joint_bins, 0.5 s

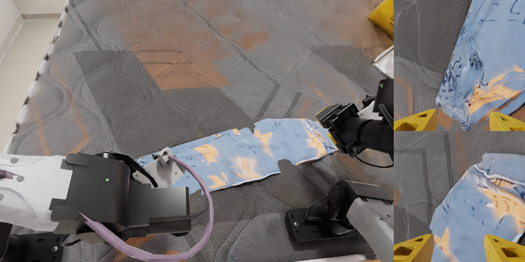R joints -14 31 25 -42 -7 44, 202 -378 123, 67 -4 -74, -62 -58 -53, 43. L joints -91 91 59 -58 -39 -33, 100 82 117, 63 -2 -78, -66 -54 -52, 43. Camera -97 4 572, 56 -10 -82, -10 -99 5

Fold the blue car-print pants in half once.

125 153 166 104 123 91 144 160 81 123 105 138 133 143
